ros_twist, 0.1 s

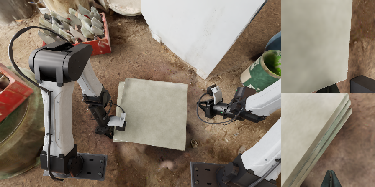R 297 -237 93, 41 59 -70, 52 -78 -36, 0. L 121 179 53, -56 -30 -77, -81 3 58, 0. Camera 53 11 776, 38 6 -92, 7 -100 -3

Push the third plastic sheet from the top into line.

right_twist: {linear: {x: 0.116, y: 0.016, z: -0.077}, angular: {x: -0.25, y: -0.79, z: 0.69}}
right_gripper: {position: 0.000}
left_twist: {linear: {x: 0.006, y: 0.125, z: 0.054}, angular: {x: 0.08, y: 0.01, z: -0.03}}
left_gripper: {position: 0.000}
